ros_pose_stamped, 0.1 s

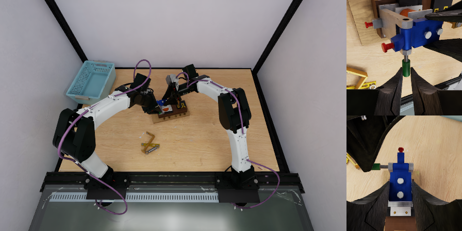R 389 43 130, -25 93 -25, 97 26 0, 34. L 330 71 128, 36 -41 -84, 23 -83 51, 11. Camera -119 -3 849, 50 0 -86, 0 -100 0
right_pose: {position: {x: 0.3890, y: 0.0427, z: 0.1303}, orientation: {x: -0.482, y: -0.627, z: -0.371, w: 0.487}}
right_gripper: {position: 0.0339}
left_pose: {position: {x: 0.3301, y: 0.0708, z: 0.1279}, orientation: {x: 0.945, y: 0.162, z: 0.150, w: 0.243}}
left_gripper: {position: 0.0113}

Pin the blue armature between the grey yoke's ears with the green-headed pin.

right_pose: {position: {x: 0.3891, y: 0.0426, z: 0.1303}, orientation: {x: -0.482, y: -0.627, z: -0.371, w: 0.486}}
right_gripper: {position: 0.0199}
left_pose: {position: {x: 0.3365, y: 0.0719, z: 0.1277}, orientation: {x: 0.942, y: 0.168, z: 0.160, w: 0.241}}
left_gripper: {position: 0.0000}
